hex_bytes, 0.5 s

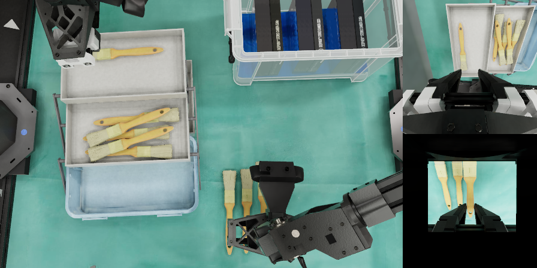R 103 747 -51, -1 100 -1, 100 1 -3, 13. L -182 551 263, 8 100 0, 6 0 -100, 35. Camera 799, -2 98 18, 100 2 0

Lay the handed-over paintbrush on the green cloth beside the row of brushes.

7E38068E07D7821804FFF7FB8018127F57E17FF6E9
